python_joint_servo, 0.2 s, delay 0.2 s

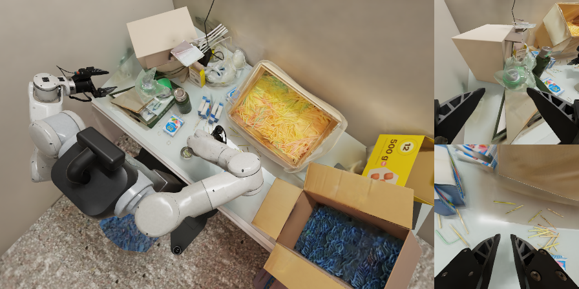R joints -6 -60 -46 -106 131 -12 -61, 366 -157 44, 43 -17 -89, 2 -98 20, 23. L joints 130 -76 -150 -122 -8 29 -71, 252 406 232, 75 -31 -58, -37 -93 0, 82. Camera 153 -295 1231, 16 12 -98, 60 -80 0
right.servo_j([-0.105, -1.044, -0.809, -1.857, 2.290, -0.213, -1.056])
right.gripper.move(0.023)
left.servo_j([2.275, -1.322, -2.614, -2.121, -0.137, 0.500, -1.244])
left.gripper.move(0.082)

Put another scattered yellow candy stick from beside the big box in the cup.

right.servo_j([-0.338, -1.086, -0.638, -1.624, 2.244, -0.628, -1.163])
